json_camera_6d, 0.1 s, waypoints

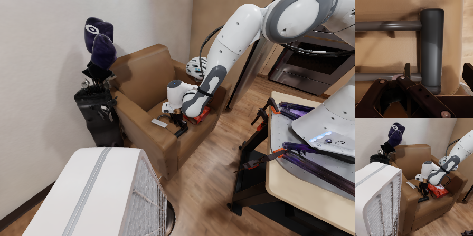R 11 59 818, 8 65 75, 67 53 -53, 70. Camera 534, 0 -65 -76
{"arm": {"position": [0.011, 0.059, 0.818], "rotation": [0.739, -0.546, 0.394, 0.669, 0.526, -0.525], "gripper": 0.070}}

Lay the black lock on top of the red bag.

{"arm": {"position": [0.016, 0.073, 0.835], "rotation": [0.742, -0.542, 0.394, 0.665, 0.527, -0.528], "gripper": 0.070}}
